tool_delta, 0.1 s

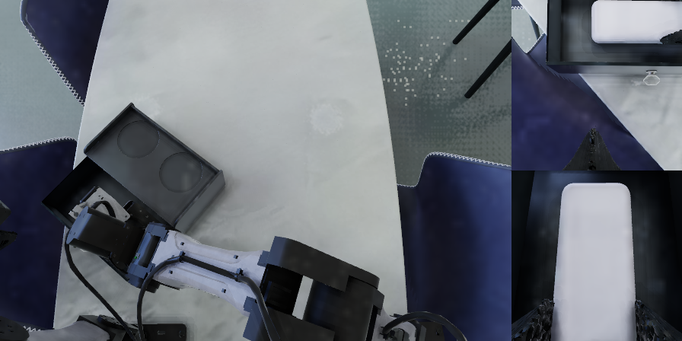R -257 687 147, -50 77 39, 62 0 79, 49. L -407 603 105, 32 87 38, 78 -1 -62, 0. Camera 725, 1 94 35, 100 -1 0

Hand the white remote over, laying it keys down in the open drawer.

R491501504500499500457 L500500500500500500500
